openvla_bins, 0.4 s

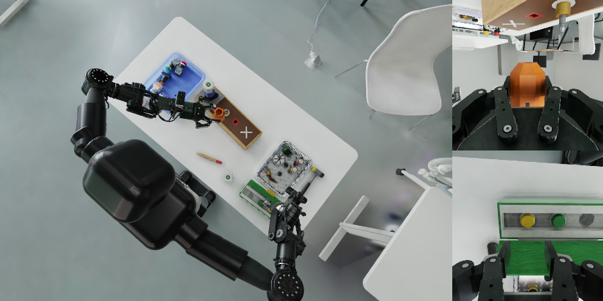R 208 251 1155, 1 14 99, -80 -59 9, 42. L -33 -152 1174, 97 12 23, 8 -98 18, 49. Camera 1316, 0 -18 -98

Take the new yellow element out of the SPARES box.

126 134 135 123 126 131 125 128 128 128 128 128 128 17
